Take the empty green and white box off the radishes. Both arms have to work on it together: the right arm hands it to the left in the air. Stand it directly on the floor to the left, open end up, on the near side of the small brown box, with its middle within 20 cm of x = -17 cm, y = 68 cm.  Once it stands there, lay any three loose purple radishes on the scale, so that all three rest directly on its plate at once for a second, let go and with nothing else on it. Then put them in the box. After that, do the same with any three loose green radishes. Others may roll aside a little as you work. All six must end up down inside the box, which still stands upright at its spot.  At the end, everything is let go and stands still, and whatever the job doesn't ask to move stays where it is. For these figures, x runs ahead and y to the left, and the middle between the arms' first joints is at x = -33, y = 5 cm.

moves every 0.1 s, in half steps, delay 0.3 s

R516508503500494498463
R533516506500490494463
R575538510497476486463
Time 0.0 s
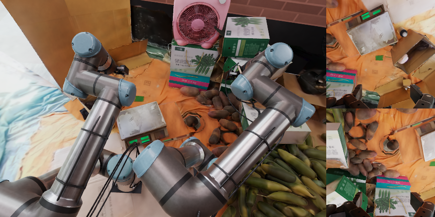C557 R587656391500588547400496507088 L443654396502588547400500505088

R612558516496462480490
R646576521494450474475
R668588523494442470489
R683596526494438468500
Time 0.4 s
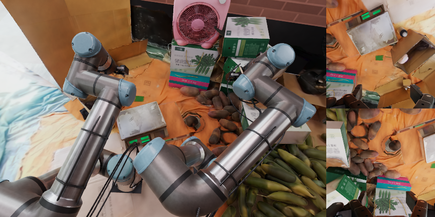C557 R590658391500588547400499502068 L443654396502588547400500505088

R690600526493436466500
R692602525493436466500
R694602525491436467500
R694602525491436465500
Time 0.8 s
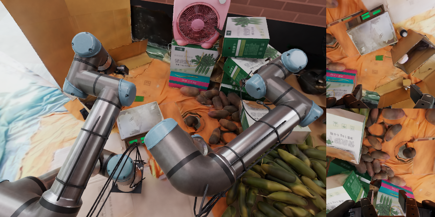C557 R609667394500590544403510480050 L443654396502588547400500505088

R697600527491434465500
R697600527493434464500
R697600527493434464500
R699602527493434464500
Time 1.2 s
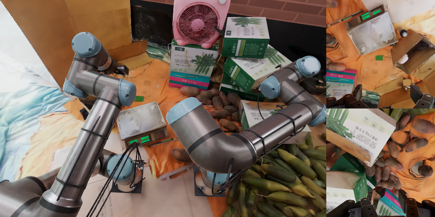C557 R632680398501591542414522454050 L443654396502588547400500505088

R699602527493434464500
R699602527491434465500
R697602527491434465500
R697602527491434465500
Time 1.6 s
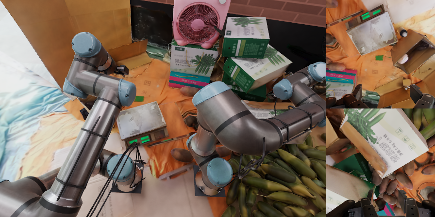C557 R656691401503592540434531432050 L443654396502588547400500505088

R697602527491434465500
R690604526494438468500
R682606524494442470500
R660614524494454474500
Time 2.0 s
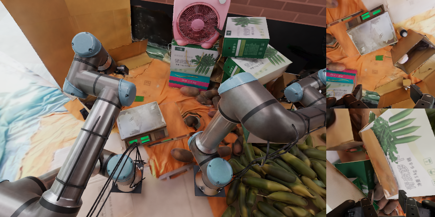C557 R679704405506592538460537416050 L443654396502588547400500505088

R640622521496462480500
R612630520497474486500
R592634517497484490500
R567618513500492494500
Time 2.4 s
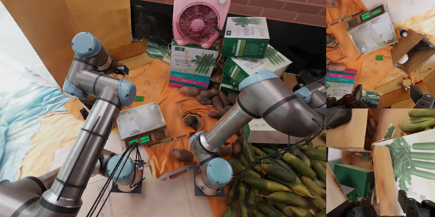C557 R701716408508593537486538408050 L443654396502588547400500505088

R549600510
R533568508
R520542504
R512524503
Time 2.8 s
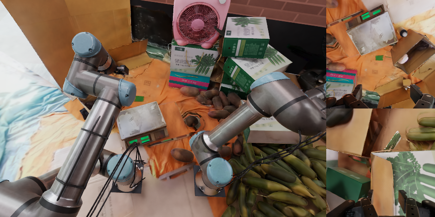C557 R712731410509593537495537407050 L443654396502588547400500505088

R506512502
R504506500
hold
hold
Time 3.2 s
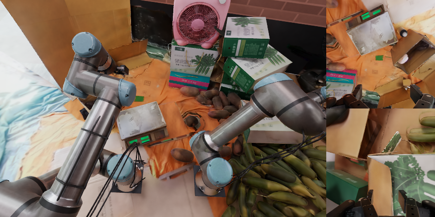C557 R715738411510592537496537407050 L443654396502588547400500505088

hold
hold
hold
R500500500
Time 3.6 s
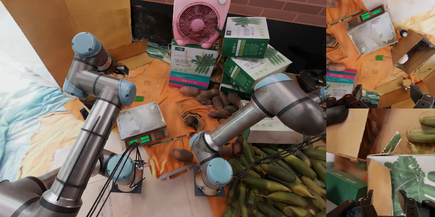C557 R716739411510592537496538407050 L443654396502588547400500505088

R500502502
hold
R500506502
R500508502
R500510502
R500510504
R500510504
R500510504500498500500
R500510504
R498510504
R498510504
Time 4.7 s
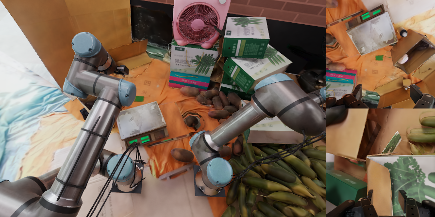C557 R716740411510592537496538407050 L443654396502588547400500505088

R498510504
R498510504
R498510504
R498510504
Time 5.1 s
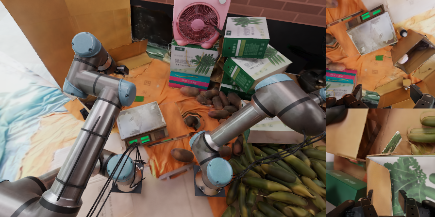C557 R716741411510592537497538407050 L443654396502588547400500505088

R498510504
R498510504
R498510504
R498510502
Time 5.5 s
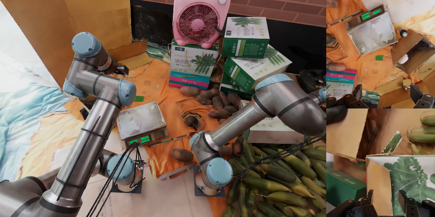C557 R716742411510592537497538407050 L443654396502588547400500505088

R498510502
R498510502
R498512502
R496512502
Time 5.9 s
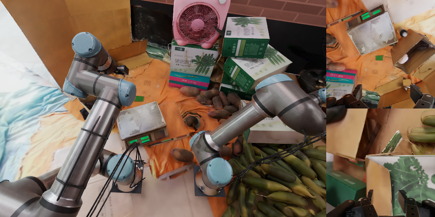C557 R716742411510592537497538407050 L443654396502588547400500505088

R496512502
R496512500
R496512500
R496512500
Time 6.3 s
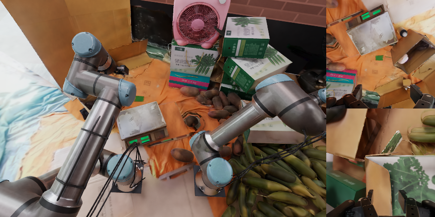C557 R716743411510592537497538407050 L443654396502588547400500505088

R496512500
R498512502
R498514502
R498514502
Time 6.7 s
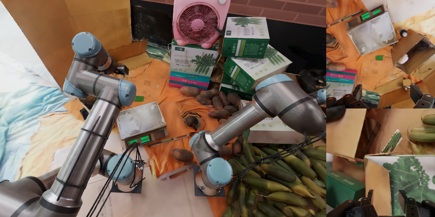C557 R716744411510592537497538407050 L443654396502588547400500505088

R498512502
R496512500
R496510500
R496510500
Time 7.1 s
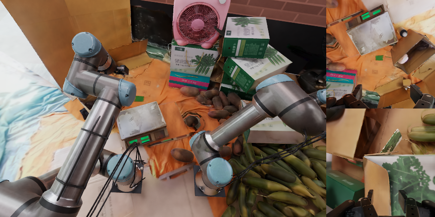C557 R716745412510592537497538407050 L443654396502588547400500505088

R496510500
R496512500
R496512500
R498512500
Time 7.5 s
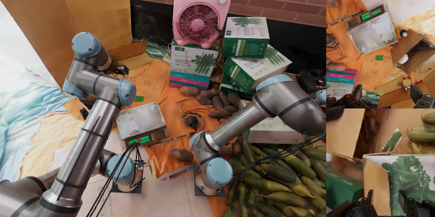C557 R716746411510592537497538407050 L443654396502588547400500505088

R496514500
R500500500
hold
R500498500
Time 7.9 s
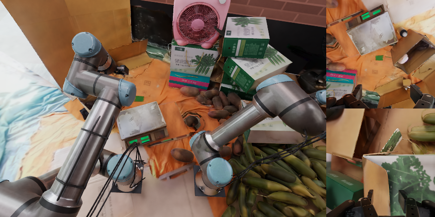C557 R716747412510592537497538408050 L443654396502588547400500505088

R500496502
R500496502
R501498510
R502500520
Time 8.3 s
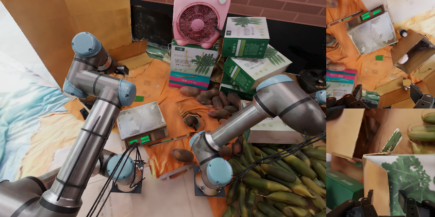C557 R716747412510592537497538407050 L443654396502588547400500505088

R502502530
R501506536
R501504540
R501500542
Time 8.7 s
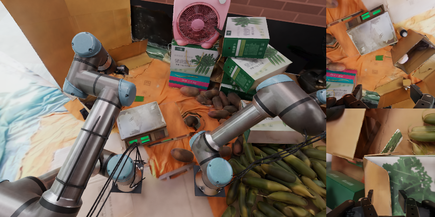C557 R717746413510592537497538407050 L443654396502588547400500505088

R499492544
R499482544500500498500
R500482548500492496500
R500486550498484494500
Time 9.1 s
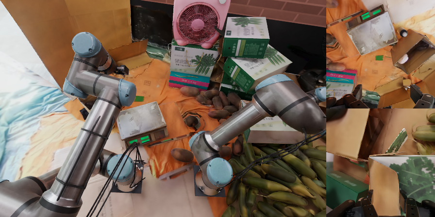C557 R717746417510592537497538407050 L443654396502588547400500505088

R499492546497480492500
R501498542495476492500
R500502530498482494460
R500502520498488496460
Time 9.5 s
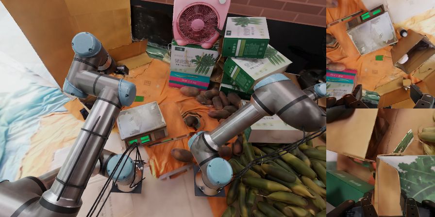C557 R717744422510592538500538407050 L443654396502588547400500505088

R499504510498492498460
R498504506
R498504504498498500463
R498502502500498500476
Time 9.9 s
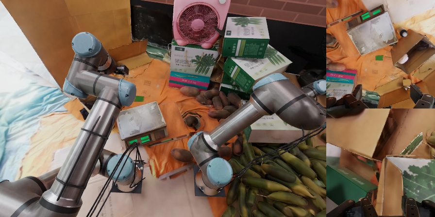C557 R718744426510592537508537407044 L443654396502588547400500505088

R498502502500500500490
R498502500500500500490
R498502500500500500495
R498502500500500500495
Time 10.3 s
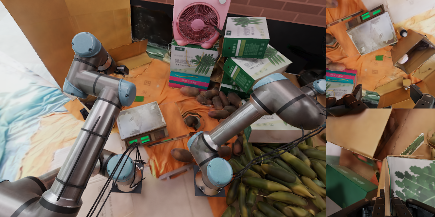C557 R718744427510592537509536407007 L443654396502588547400500505088

R498502500500500500495
hold
hold
hold
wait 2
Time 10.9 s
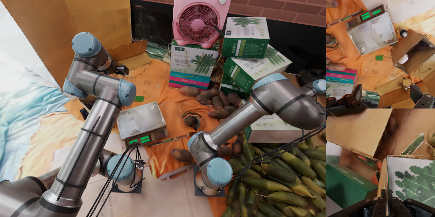C557 R718744427510592537510536407005 L443654396502588547400500505088

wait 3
R499488486
R498476472
R496458452
R497440434
R498418420
R497402410
R496384400
R496372392
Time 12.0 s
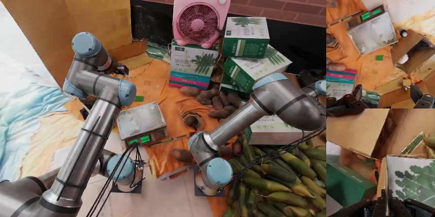C557 R717741422509592537510536407005 L443654396502588547400500505088

R495358386
R495348382
R493336376
R492328372
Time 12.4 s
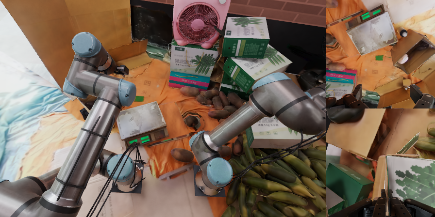C557 R716728411509592537510536407005 L443654396502588547400500505088

R479322377
R469318382
R442316402
R420316418
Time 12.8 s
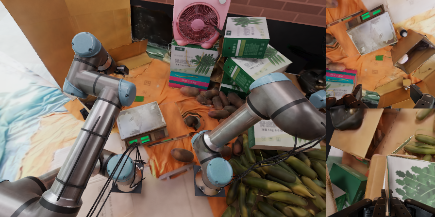C557 R715710397509593537509536407005 L443654396502588547400500505088

R393320438
R374326453
R355344467
R340360478
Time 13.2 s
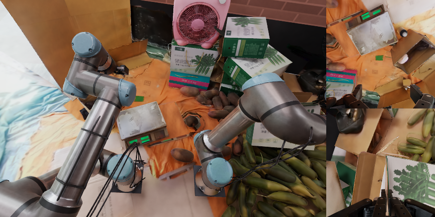C557 R709689384509593537509536407005 L443654396502588547400500505088

R323392489504500500495
R309414500
R296442511506498500495
R287462518506496500495
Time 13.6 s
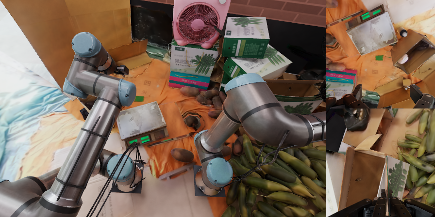C557 R693670380509592537510536407005 L443654396502588547400500505088

R279478523508496499495
R275486527508496499495
R273490527508496499495 L516506505494500500473
R274492529508496499495 L533512512486502499473
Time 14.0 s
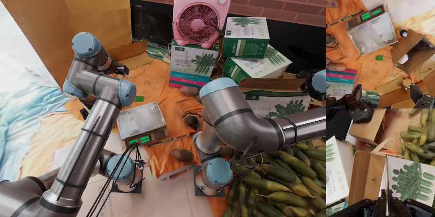C557 R669662381509592539510538408005 L443654396502588547400500505088

R273494527508496499495 L566522523474504498473
R273494527508498499495 L595532533462506497490
R273496527508498499495 L617538539452506498487
R273494527508498497495 L632542544446508498500
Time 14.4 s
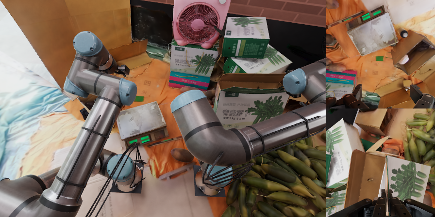C557 R642661384509591542512541409005 L445654396502589545400500505081

R275494527508496497495 L640546546444508498500
R275494527508496497495 L642546547442508496500
R275494525508496499495 L644546547442508496500
R275494525508496499495 L644546547442508496500
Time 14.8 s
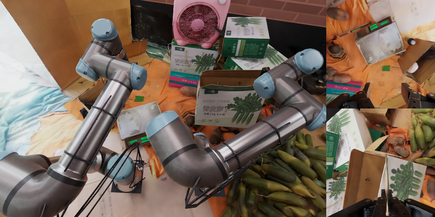C557 R615661388508589544513543411005 L457658401504596528400502508061

R283492524508498499495 L644546547442508496500
R291492522508498499495 L642546545444508498500
R329492519506498500495 L621540539452506498500
R363492514506498500495 L601534532460506499500
